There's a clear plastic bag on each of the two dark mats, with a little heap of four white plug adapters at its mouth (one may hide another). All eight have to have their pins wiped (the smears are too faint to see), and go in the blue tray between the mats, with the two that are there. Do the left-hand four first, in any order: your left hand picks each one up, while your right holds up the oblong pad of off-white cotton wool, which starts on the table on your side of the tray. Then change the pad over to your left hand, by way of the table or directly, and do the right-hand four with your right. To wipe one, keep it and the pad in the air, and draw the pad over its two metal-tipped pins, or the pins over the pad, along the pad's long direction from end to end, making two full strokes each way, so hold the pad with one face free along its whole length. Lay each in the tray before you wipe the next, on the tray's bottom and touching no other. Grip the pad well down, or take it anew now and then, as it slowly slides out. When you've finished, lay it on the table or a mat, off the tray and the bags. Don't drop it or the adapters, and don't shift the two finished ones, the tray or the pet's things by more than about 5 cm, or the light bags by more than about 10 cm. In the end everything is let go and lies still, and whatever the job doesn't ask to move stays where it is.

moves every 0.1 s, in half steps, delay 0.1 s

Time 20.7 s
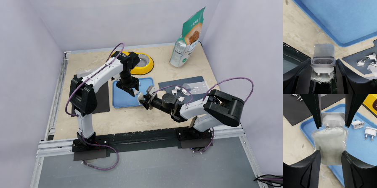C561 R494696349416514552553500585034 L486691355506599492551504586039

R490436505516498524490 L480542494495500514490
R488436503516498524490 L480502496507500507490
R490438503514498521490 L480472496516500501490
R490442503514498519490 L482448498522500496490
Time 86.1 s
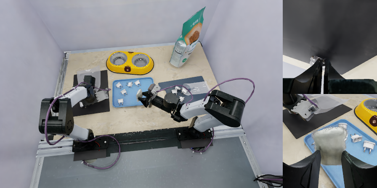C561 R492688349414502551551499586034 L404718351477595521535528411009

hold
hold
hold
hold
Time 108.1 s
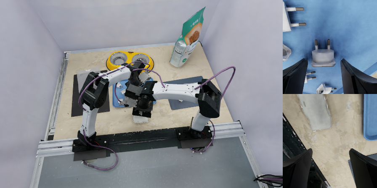C561 R508701330486599506519496598066 L482720373516598511560499420055

R637448585511548529500 L498472498504500496500
R628456590508540527500 L498446498511500493500
R612462598502530522500 L496426498515500489500
R601466601500520520500 L498414502517500485500
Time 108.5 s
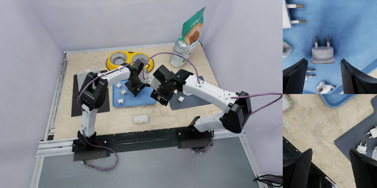C561 R530690346474594521550494587066 L482717372517598513560500420055

R577462609498510520500 L508436459504518500521
R555448625502504522500 L514464413488534517521
R538444638504498520500 L520500365486550527515
R532448639502496518500 L522516339490558527500
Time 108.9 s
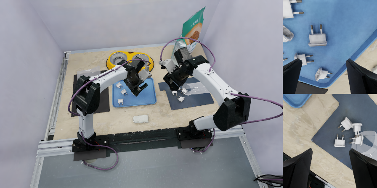C561 R544685362470592525563499578066 L484707369521596517556502417075

R528450637503496516500 L515520337496560522500
R528450637501498516500 L514516347503558514500
R518466586501496512500 L521514357505556510500
R509482537499494510500 L524518362505556509500
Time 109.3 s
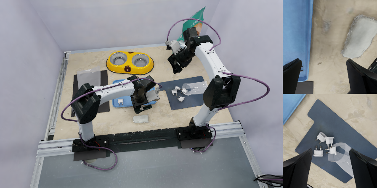C561 R550675390464589529566502575066 L489711338512599504523502403076

R501498490495494506500 L522514414506538505500
R497496484497494506500 L513508465506520501500
R499496492500496504500 L505502507506504499500
R498494496502496504500 L500500520506498497500
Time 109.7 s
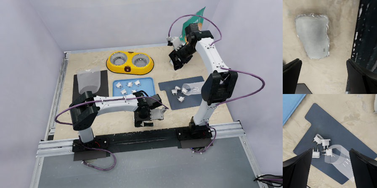C561 R550675392462589526565505576066 L492712321509600502501502400076

R500496498 L501500516
R502496498 L499500514
R504496498 L501500514
R504496498 L499500508
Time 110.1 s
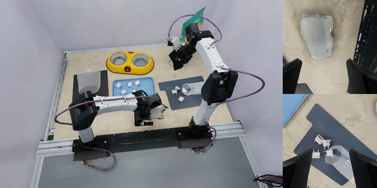C561 R550675392461588526563506577066 L492712322510599504502504400076

hold
hold
hold
hold
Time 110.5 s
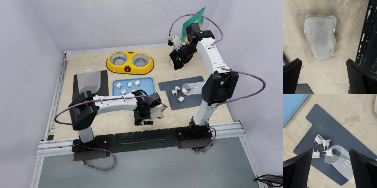C561 R550674392460588527563505577066 L492712323510599505502505400076

R500504500
R500504500
R500504500
R500504500
R500504500
R500504500
R500504500
R500504500
R500504500
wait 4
R507554485480500498500 L509506507498496504500
R515606469460502496500 L521512512495492506500
R522652456444502495500 L521512512495492506500
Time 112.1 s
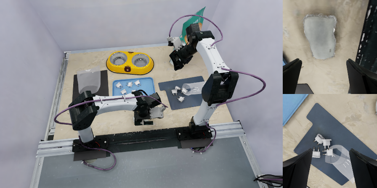C561 R551676390461589524563508577066 L492712323510599505502505400076

R526674454436504494500 L517512510497494506500
R522660458442502495500 L506510505497494506500
R517638465450500496500 L504506504498496504500
R510584481472498497500 L504506502498496504500
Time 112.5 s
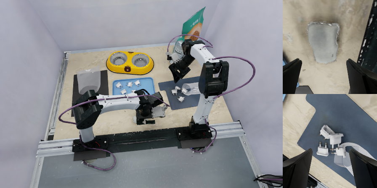C561 R554702382464593494566530569066 L494713325510599505503505400076

R507542493486498499500 L504506502498496504500
R504510500 L502506502498496504500
R504500502 L500504502
R504500502
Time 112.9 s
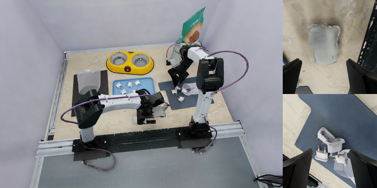C561 R555710381465593486566535566066 L495714325509599504504504400076

R504500502
R504500502
hold
hold
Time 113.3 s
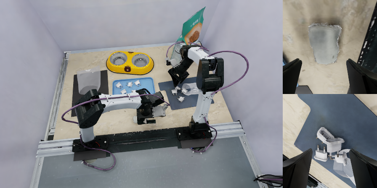C561 R555710381465593486566535566066 L494714325508600504505504400076

hold
hold
hold
hold
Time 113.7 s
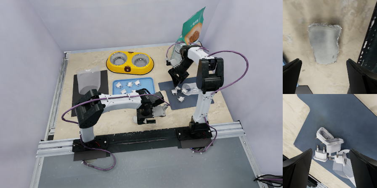C561 R555710381465592485566536566066 L494714325508600504505504400076

hold
hold
hold
hold
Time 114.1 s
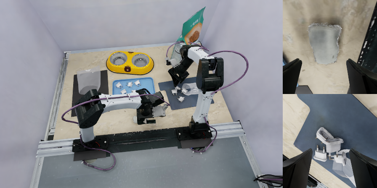C561 R555710381465592485566535566066 L494714325508600504505504400076

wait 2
L500506500500500502500
L500512500500498504500
L500518500497498506500
L500520498497496506500
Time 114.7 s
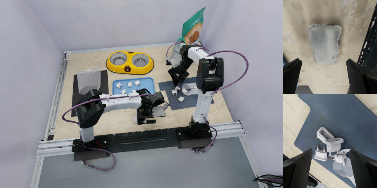C561 R555710381465592485566536566066 L494715325507600504505503400076

L500520498497496506500
L500518498497494506500
L502518500497494506500
L502518500497494506500
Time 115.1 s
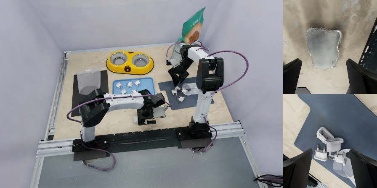C561 R555710381465592485566536566066 L494717325504600502506502400076

L500520498497496506500
L498518498497498506500
L498520498497498506500
L500518500497498506500
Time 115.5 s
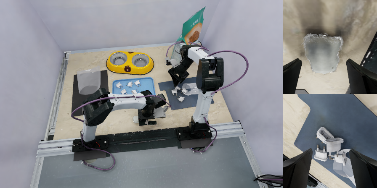C561 R555710381465592485566536566066 L494721325501600501507501400076

L500520500497498506500
L500520500497498506500
L498520498497498506500
L496518498497498506500
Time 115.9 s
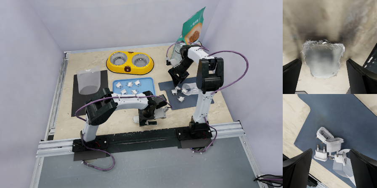C561 R555710381465592485566536566066 L495723325498600500507500400076

L496524498497498506500
L500500500500500500500
hold
hold
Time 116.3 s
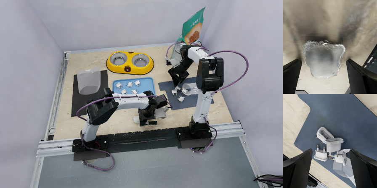C561 R555710381465592485566536566066 L495723325497600500508500400076

hold
L500494500
L502488500502500496500
L500488500
L502488500
L502488500
L500488500
L500488500
L502488500
L502488500
L500490500
L498494500
hold
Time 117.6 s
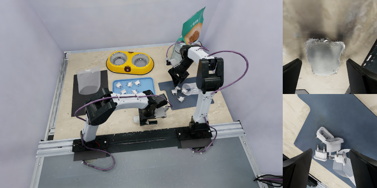C561 R555710381465592485566536566066 L496721325499600501508501400076

L496504498
L496506498
L496506498
L498504498
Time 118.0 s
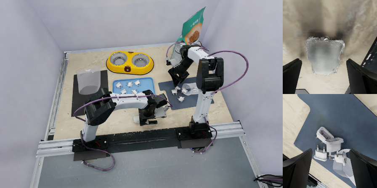C561 R555710381465592485566536566066 L495721325500600501508501400076

L498504498
hold
hold
R507508495498502500500 L500502500500500500460
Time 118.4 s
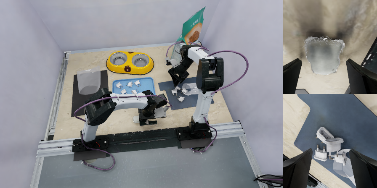C561 R555710381465592485566536566066 L495721325499600500508501400076

R513514487494504499500 L500502500500500500460
R514530483488504499500 L500502500500500500460
R510544479482504498500 L500502500500500500462
R504556474478502500500 L500502500500500500466
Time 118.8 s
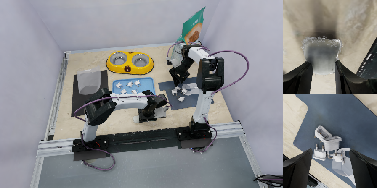C561 R557710381465592485567536565066 L495721325499600500508501400034

R502558474478500500500 L500502500500500500466
R502544476482500500500 L500502500500500500466
R502532480488500499500
R501520484492500499500 L500472500503500492490
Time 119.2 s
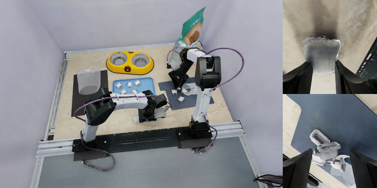C561 R557717379465591477567541561066 L495721325499600500508500400034

R501514486494500499500 L500446500507500485490
R501514486494500499500 L502422502510500477490
R501514486494500499500 L508408505513500471490
R501514486494500499500 L515410517525484464490
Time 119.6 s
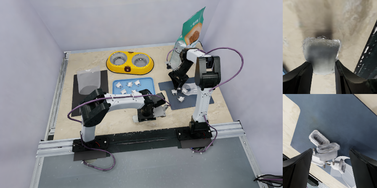C561 R557717379465591476567542561066 L495715325506600504508503400034

R501512486 L518420526536468459490
R501510488 L521436534545458444490
R501506492 L532440545553454424490
R501504494 L542440550554456409490
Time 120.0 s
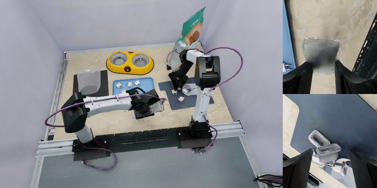C561 R557719378465590475568543560066 L493705327523595520522515404034

R501504494 L555432559555458397490
R501504494 L564422570554462388490
R500504496 L564414574553466382490
R500504496 L553404579551472378490
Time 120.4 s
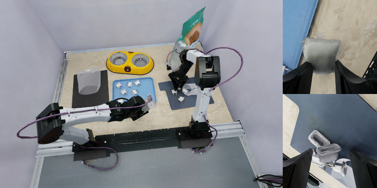C561 R557719378465590475568543560066 L493703331550573547546523414034

R500504496 L541392584552476372490
R500504496 L503386597549482378490
R500504496 L471382604547488380490
R501504494 L473390580541496403490
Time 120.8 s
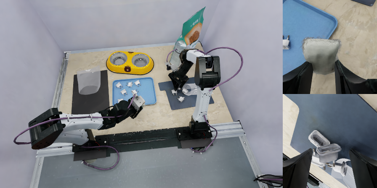C561 R557719378465590475568543560066 L494702339565543562563515424034

R500504496 L487400551533504427490
R500504496 L512402521529510446490
R500504496 L534404503525514462490
R500504496 L532428497518512474490
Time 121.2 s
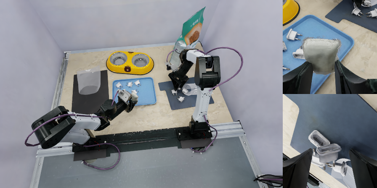C561 R557719378465590475568543560066 L487696350569514571571502430034

R500504496 L522450496514510483490
R500504496 L518460498509508487490
R500504496 L516468497509506489490
R500504496 L512478499507504493490
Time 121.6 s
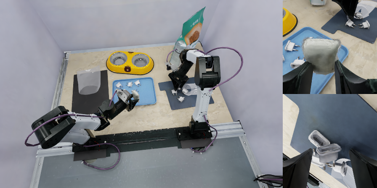C561 R557719378465590475568543560066 L489691350572506569569501428034

R500504496 L508484503505502494490
R500504496 L504490504
R500504496 L502494504
R500504496 L502496504
